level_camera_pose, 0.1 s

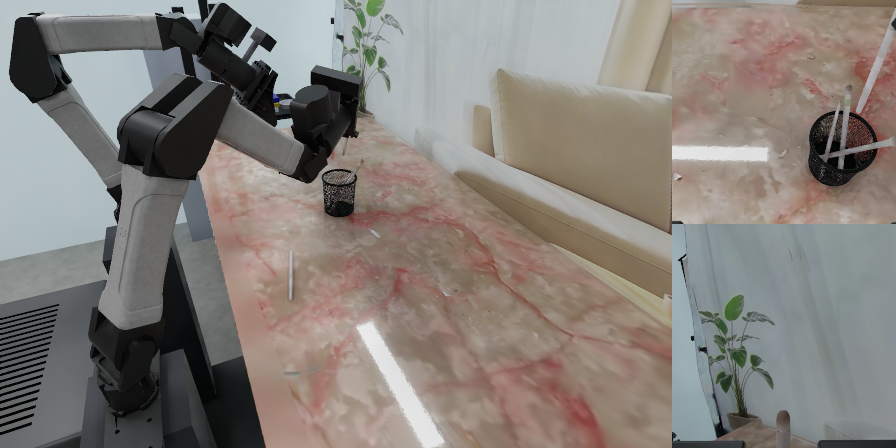R 34 267 835, 36 -25 90, 93 16 -33, 5. L -151 297 860, 70 65 29, 38 1 -92, 31. Camera 530, 0 56 83, 100 0 0
R508567459536475590593516467005 L462574465570565529538501408031

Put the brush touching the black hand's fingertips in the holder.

R511586459541485590590518461000
